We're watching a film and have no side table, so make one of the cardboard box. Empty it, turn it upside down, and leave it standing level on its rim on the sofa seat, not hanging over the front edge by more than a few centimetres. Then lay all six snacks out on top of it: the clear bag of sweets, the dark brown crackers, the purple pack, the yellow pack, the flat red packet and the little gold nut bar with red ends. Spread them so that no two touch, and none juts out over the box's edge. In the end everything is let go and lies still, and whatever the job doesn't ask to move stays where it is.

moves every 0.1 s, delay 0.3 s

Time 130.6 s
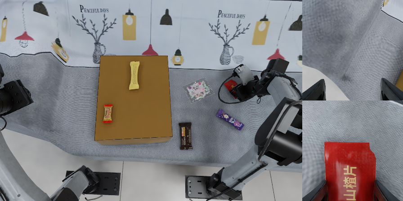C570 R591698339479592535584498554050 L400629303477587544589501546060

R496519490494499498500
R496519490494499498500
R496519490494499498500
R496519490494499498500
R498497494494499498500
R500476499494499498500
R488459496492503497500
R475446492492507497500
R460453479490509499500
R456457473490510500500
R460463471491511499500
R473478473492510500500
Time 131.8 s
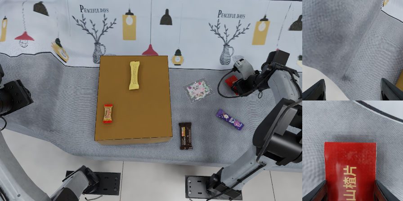C570 R589691340483594530585498553050 L400629303477587544589501546060

R472484471491510500500
R469484470491510499500
R461479469492510498500
R470479474494508498500
R473477475495509497500
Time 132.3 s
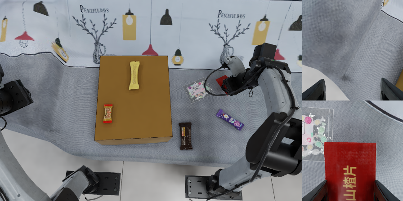C570 R575682335486596524589502546050 L400629303477587544589501546060

R473478475495511497500
R467475472495511496500
R473478476496509497500
R469473474497510496500
R463468474498513495500
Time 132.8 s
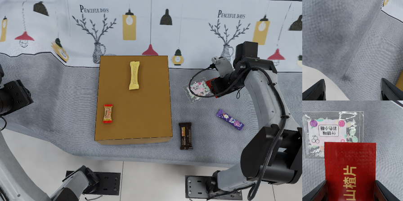C570 R562676330489597520591502540050 L400629303477587544589501546060

R452458474501514495500
R446449476505514495500
R457451478506515496500
R467459478505516496500
R474466477503515496500
